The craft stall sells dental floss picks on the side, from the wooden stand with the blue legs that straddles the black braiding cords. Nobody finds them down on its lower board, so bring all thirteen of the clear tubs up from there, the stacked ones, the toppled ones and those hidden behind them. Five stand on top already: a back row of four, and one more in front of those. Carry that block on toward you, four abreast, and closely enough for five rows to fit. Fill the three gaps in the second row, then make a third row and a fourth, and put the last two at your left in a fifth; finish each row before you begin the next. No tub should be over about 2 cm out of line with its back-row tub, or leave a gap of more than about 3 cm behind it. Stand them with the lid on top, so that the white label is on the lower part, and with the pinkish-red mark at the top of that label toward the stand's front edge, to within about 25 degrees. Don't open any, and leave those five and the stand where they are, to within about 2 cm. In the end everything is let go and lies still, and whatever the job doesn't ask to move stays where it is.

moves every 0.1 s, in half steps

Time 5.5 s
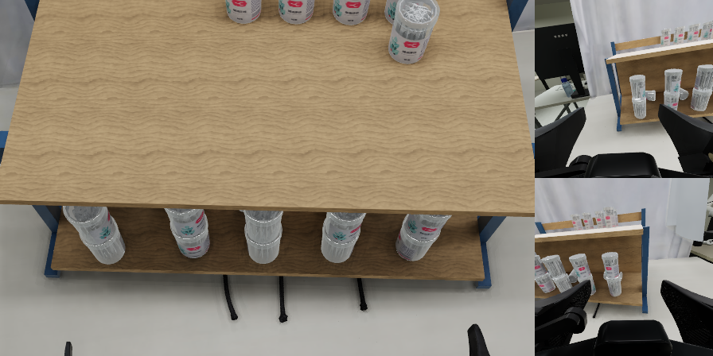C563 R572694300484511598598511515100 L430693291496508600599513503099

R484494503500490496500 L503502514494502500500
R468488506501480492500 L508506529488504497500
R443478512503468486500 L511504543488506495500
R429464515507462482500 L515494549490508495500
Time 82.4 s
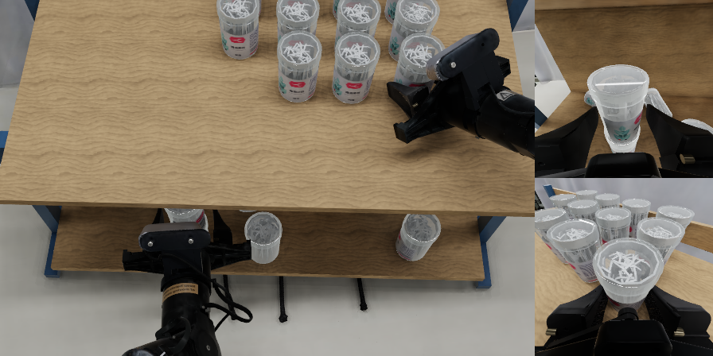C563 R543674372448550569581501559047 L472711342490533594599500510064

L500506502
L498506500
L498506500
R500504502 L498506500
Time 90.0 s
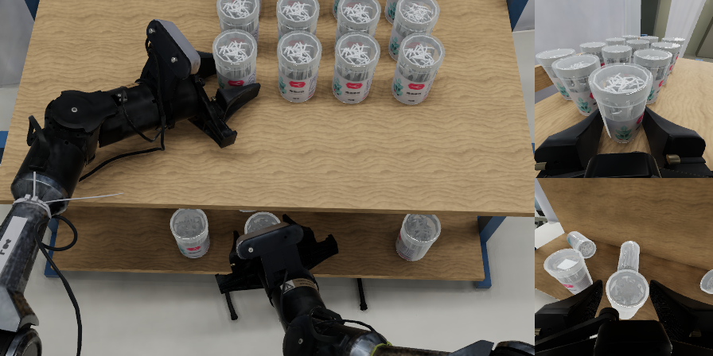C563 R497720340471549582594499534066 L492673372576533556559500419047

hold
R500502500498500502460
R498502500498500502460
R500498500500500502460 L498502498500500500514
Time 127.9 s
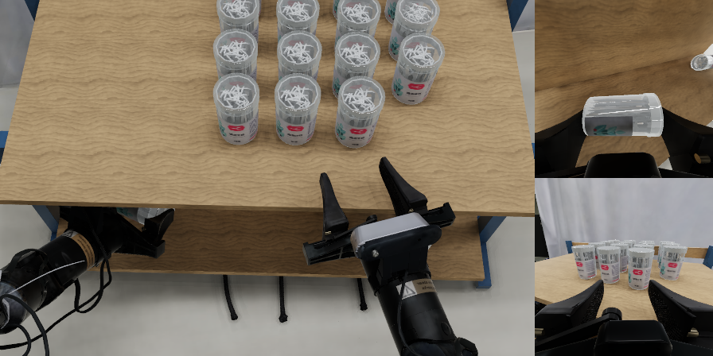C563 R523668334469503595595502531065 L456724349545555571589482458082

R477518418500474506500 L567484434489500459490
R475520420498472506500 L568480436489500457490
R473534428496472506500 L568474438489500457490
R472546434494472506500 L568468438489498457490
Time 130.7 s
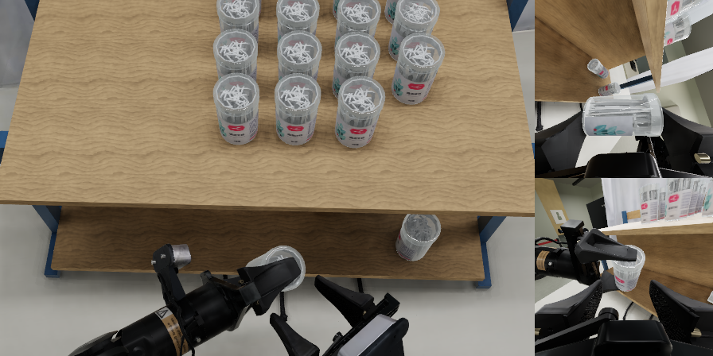C563 R508694306430513571572517568067 L503695315580524555538409485082

L500488500
L500488500
L500488498
L500490500
L500494500
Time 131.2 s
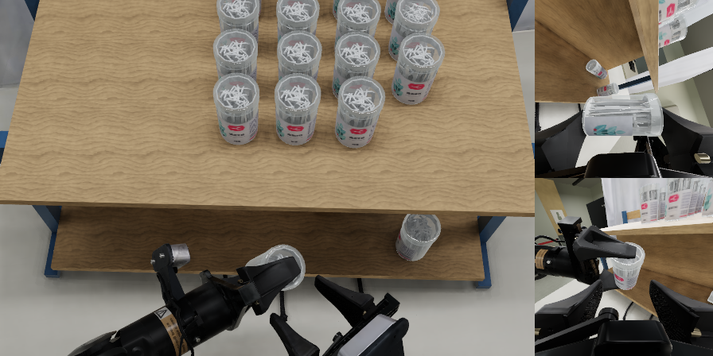C563 R508694306430513571572517568067 L503694315580523555537409484082

hold
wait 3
R489502511
R478504525
R463504540
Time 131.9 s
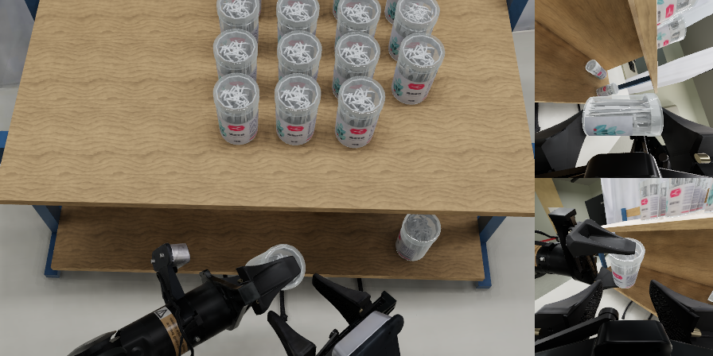C563 R507695307431515571572516567067 L503694315580523555537408484082

R453496547504500504500
R455494543504498504500
R462494536
R470494528
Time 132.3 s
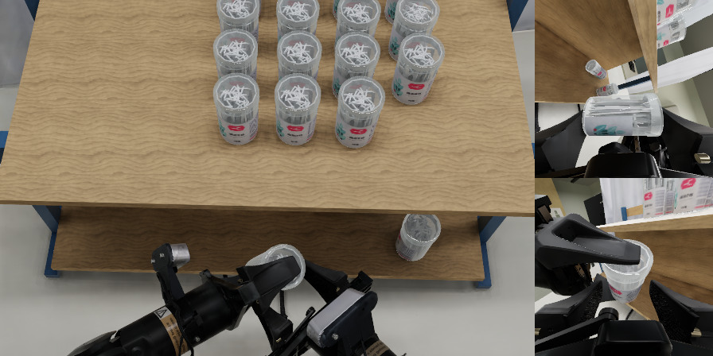C563 R500696314431514571572516567067 L503694315580523555537408484082

R474494522
R483492517
R489492511
R491490507
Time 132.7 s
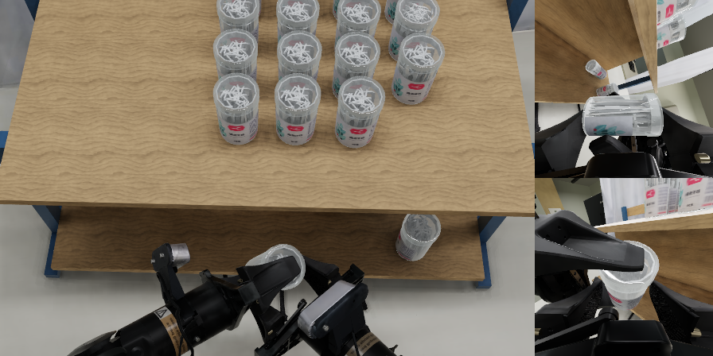C563 R499697316430514570572516568067 L503694315580523555537408484082

R494492506
R494492506
R494492504
R496494504502500502460
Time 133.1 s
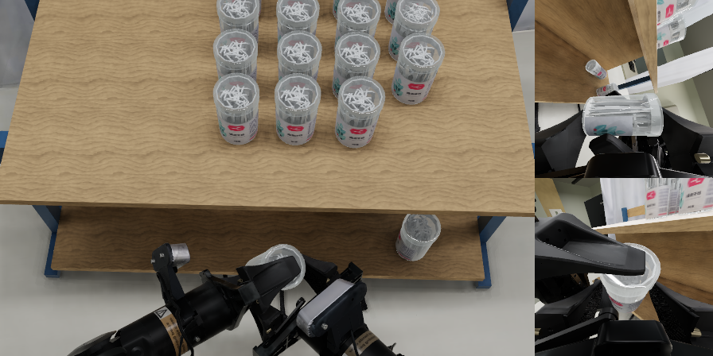C563 R498696316430513570572516568067 L503694315580523555537408484082

R498496502502500502460
R498498502500500502460
R498498500500500500460
R498498500500500500460 L500500498498500500516
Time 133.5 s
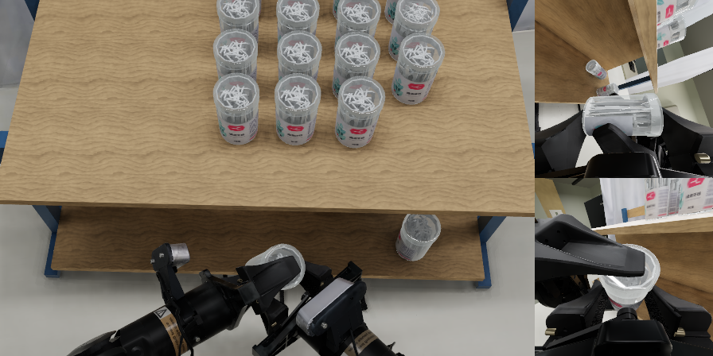C563 R498696317430513571572517568048 L503694315580523555537409484082

R498498500500500500460 L498500498498500500516
L491498491500500500514
L481500487
L468502476
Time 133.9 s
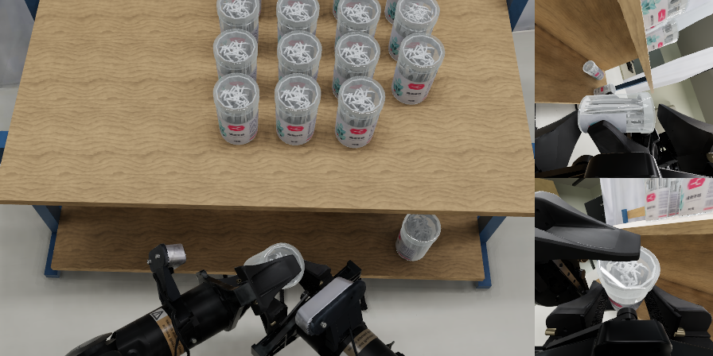C563 R498695317430512571572517568048 L502691314580521556535408483097

L456504469
R520500503 L447504460500502506500
R538500509500504498490 L441504456502504506500
R559498510498506496490 L472520472511514513500
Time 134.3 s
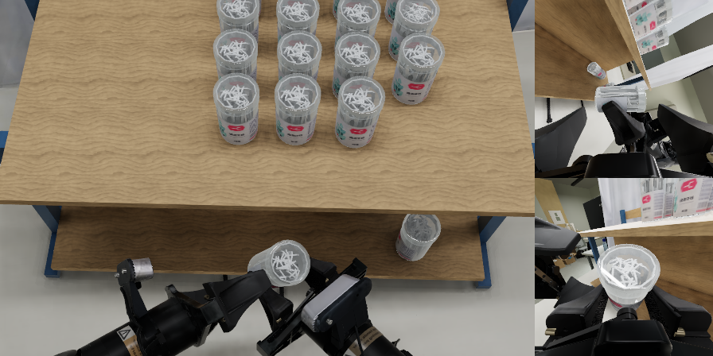C563 R501695318431513572573516567048 L494690309581521555537409480097

R571498511498506496490 L507534490521524517500
R580496507498506494490 L537542511531530520500
R584494506496508494490 L553546522535530520500
R584488502497508492490 L560546530539528519470
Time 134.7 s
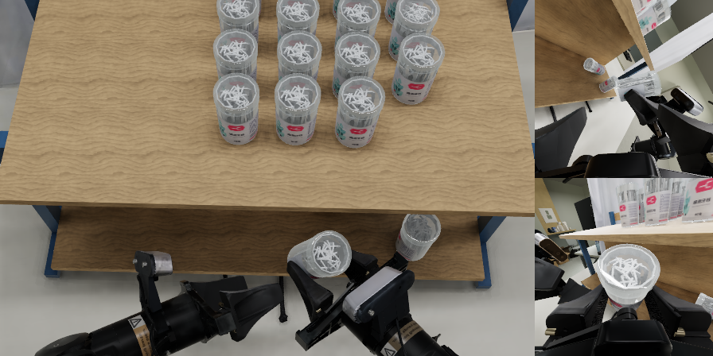C563 R513693321435515575576515563048 L499696310586522546541418461091

R582486500497510492490 L562548532539528517470
R579478491497510490490 L566548530539528515483
R575472487495510490490 L566546532539526513500
R567462482493510487490 L566546530541526513500
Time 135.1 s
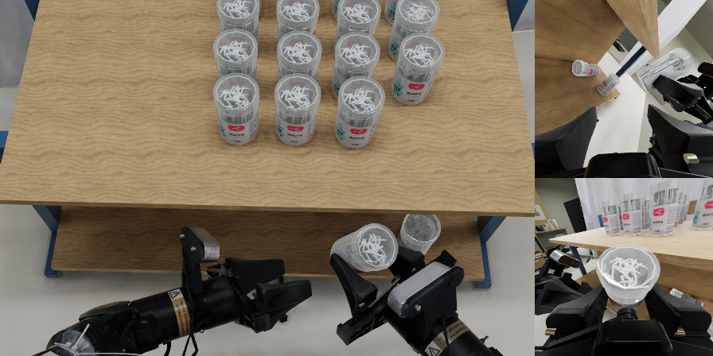C563 R525688321440517578580514558048 L508703316591521537540430441068

R559456480491508485490 L566546530541526513500
R547442485491506483490 L566546532541526513500
R541434489491506485490 L566544532541528513500
R536430498489506485490 L566540534541528511500
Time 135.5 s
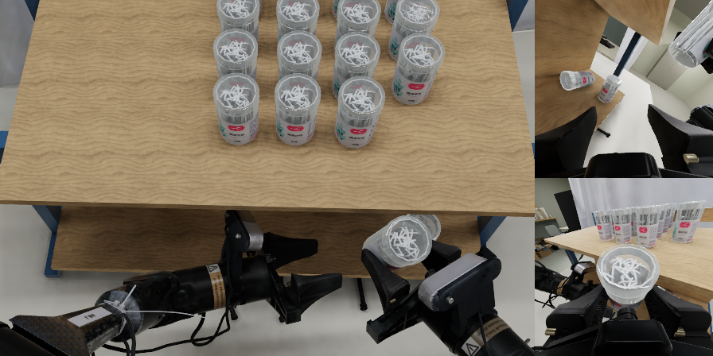C563 R533679318445525579583510555048 L519709323594519529535449421068

R534430506489506485490 L564536534541530511500
R532440526489506483490 L562532536540530509500
R533450542489506483490 L560528538540530509500
R530468556487504483490 L558528538540530507500
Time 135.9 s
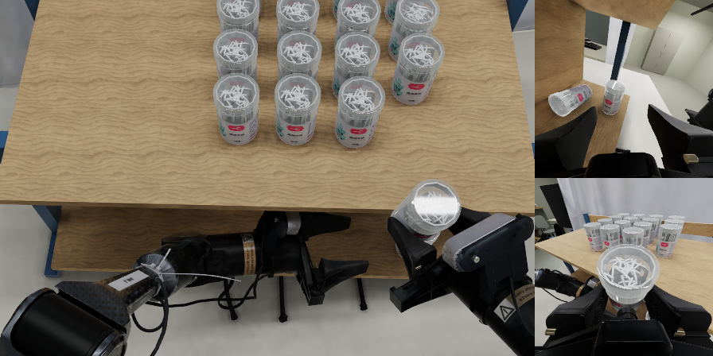C563 R539665324451534580586505550048 L531714332597518516521474406068

R526486566485504485490 L554528536538530505500
R525500570487502485490 L546526527532528504500
R524504566489500487490 L537524521526522502500
R517506547491500491490 L523520510516516501500
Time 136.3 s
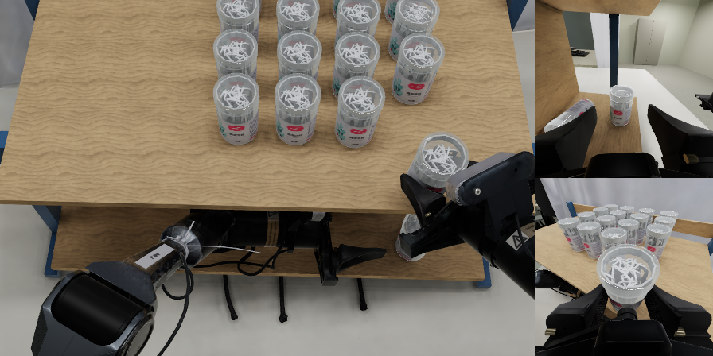C563 R543665336456544578588502548048 L538716338598517506507493401068

R513502539494498494490 L518518505512512501500
R514502535494498496490 L514516503510510501500
R512504533496498496490 L512514503508510501500
R508504525 L510514501506508502500
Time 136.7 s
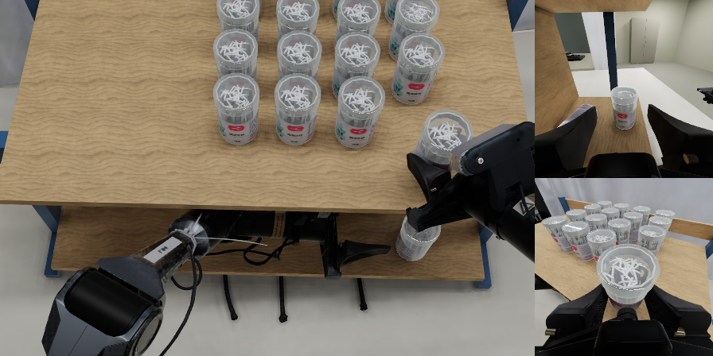C563 R545665342457547577588501548048 L540717340599517502502500400068

R507504518496498498490 L506514496
R507502516 L502512496
R507502515 L500512496
R507502515498498498490 L502512496
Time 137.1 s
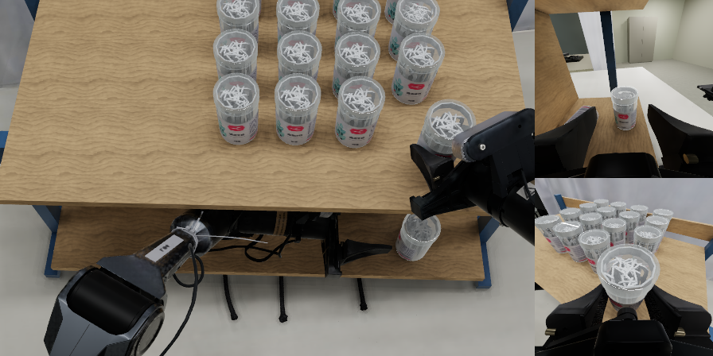C563 R547666345457548576587501548048 L541717340599517501501502400068

R505502512 L502514496
R503500510 L500510496
R503500508 L500506496
R502500506 L500502496
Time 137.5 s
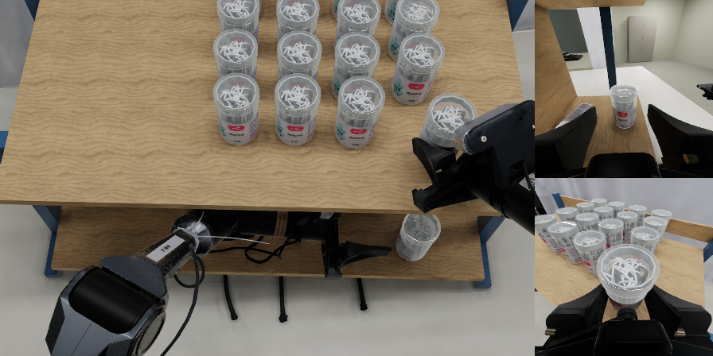C563 R547666347457549576587500549048 L541719340598518501501501400068

hold
hold
hold
hold
R495504510496500500490 L508510499497500508500
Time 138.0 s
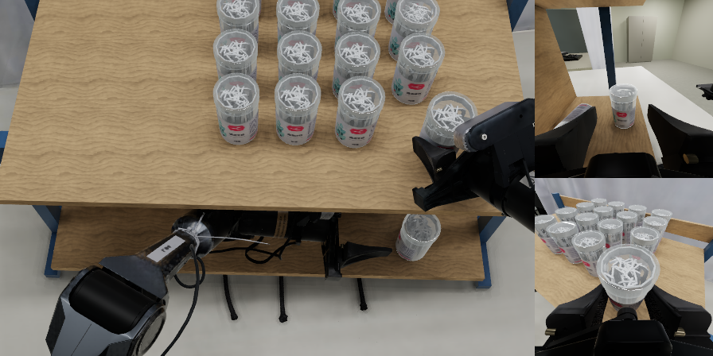C563 R547666347457549576587500549048 L541719340598518500500500400068

R489508521 L516518499499500516500
R482516533 L534530500500498524500
R475520538 L548538507502496530500
R479518539 L551536509502496524500
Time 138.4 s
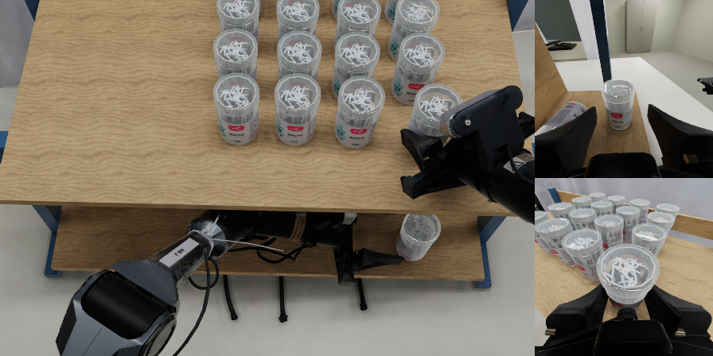C563 R544669352457551574587501550048 L547723338596529498498499400068

R484514535 L549530511501496516500
R490512525 L539520513501494508500
R493510518 L533514514502494504500
R495504510 L525508514504494502500
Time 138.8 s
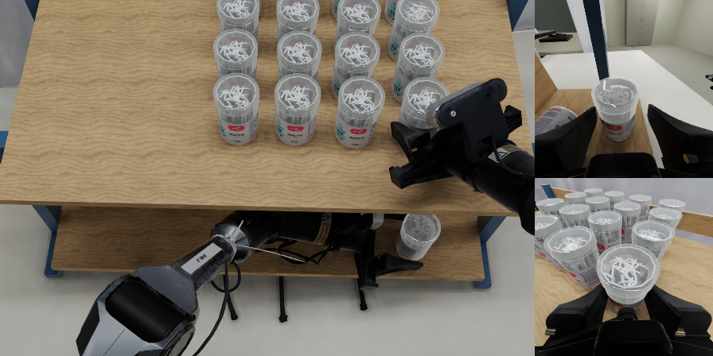C563 R543672356457551574587501549048 L553727338594534498498498400068

R498502506 L521506513504494500500
L513502515
L507498515
L503496516
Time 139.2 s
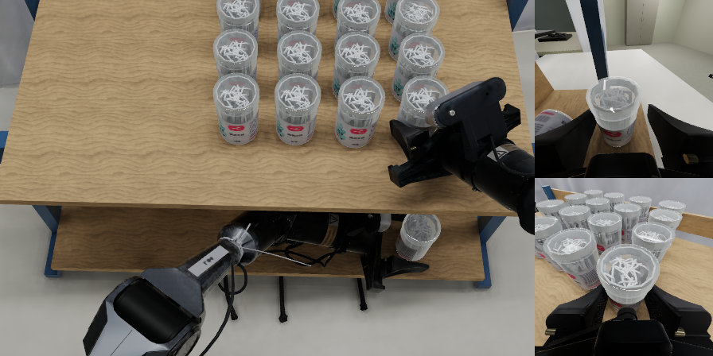C563 R543672356457551575587501549048 L555728337594534498498499400068

L501494516
R500504500 L501494516
R500504500 L501494514
R500502498500502500514 L501496512502496500460
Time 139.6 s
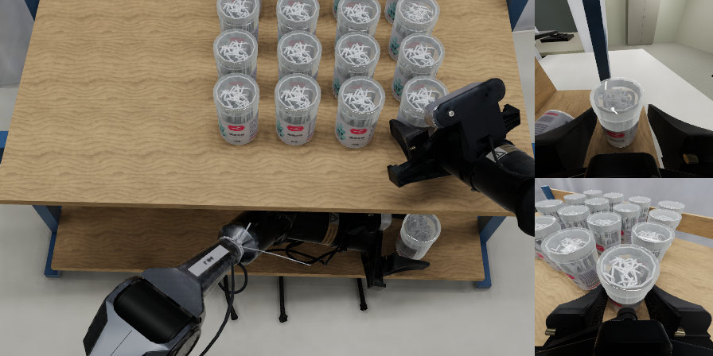C563 R543672356458550575587501549049 L555728339594534500500500400060

R500498496500500502513 L501498508500498500460
R505492490500500502510 L500494506500498500460
R509486483 L498496502500500500460
R516478469 L492488499500500500460
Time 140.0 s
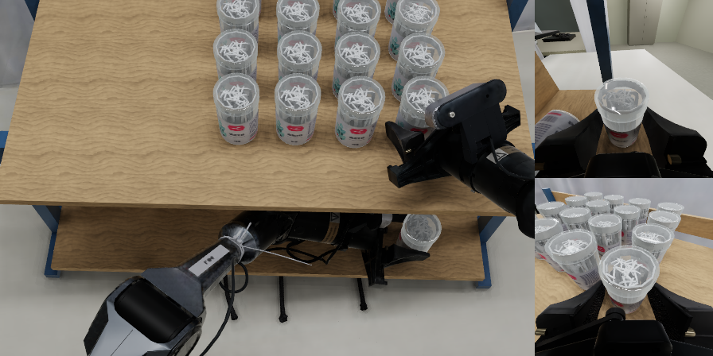C563 R542671356457549576587501548060 L556728339594534501501499400048

R523470455 L486480499500500500460
R528466440 L468472498
R531466430496500498500 L454466497
R524484417498500494500 L438468492502500500490
